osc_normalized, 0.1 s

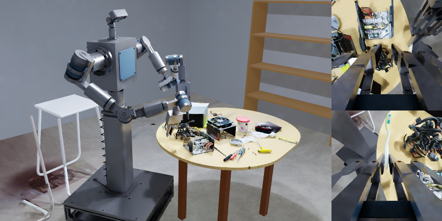R 355 -3 79, -33 41 -85, 77 64 1, 10. L 432 77 171, 13 -14 -98, -78 -62 -2, 26. Camera 940 -1680 883, -32 88 -34, 94 34 0

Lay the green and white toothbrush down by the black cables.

[-0.005, 0.015, -0.079, 0.000, 0.000, 0.000, 1.00, 0.151, -0.049, -0.015, -0.038, -0.051, 0.018, 0.41]
